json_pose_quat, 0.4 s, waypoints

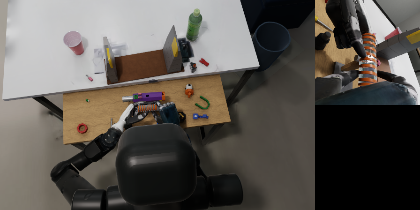R 378 -14 117, 52 78 -36, 64 -8 76, 25, tips -19 96 156, -25 144 171, -25 101 110, -42 106 103, -57 111 98. L 374 9 123, 11 -99 12, 96 8 -26, 34, tips 7 92 165, 4 139 181, 26 102 112, 42 102 104, 58 110 101. Camera 7 -12 1219, 32 -2 -95, -11 -99 -1
{"right": {"position": [0.378, -0.014, 0.117], "rotation": [0.008, -0.465, -0.680, -0.567], "gripper": 0.025, "thumb": [-0.019, 0.096, 0.156], "index": [-0.025, 0.144, 0.171], "middle": [-0.025, 0.101, 0.110], "ring": [-0.042, 0.106, 0.103], "little": [-0.057, 0.111, 0.098]}, "left": {"position": [0.374, 0.009, 0.123], "rotation": [0.486, 0.374, 0.550, -0.567], "gripper": 0.034, "thumb": [0.007, 0.092, 0.165], "index": [0.004, 0.139, 0.181], "middle": [0.026, 0.102, 0.112], "ring": [0.042, 0.102, 0.104], "little": [0.058, 0.110, 0.101]}}

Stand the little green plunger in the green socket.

{"right": {"gripper": 0.000, "thumb": [-0.019, 0.096, 0.157]}, "left": {"position": [0.374, 0.011, 0.123], "rotation": [0.485, 0.375, 0.550, -0.567], "gripper": 0.041}}
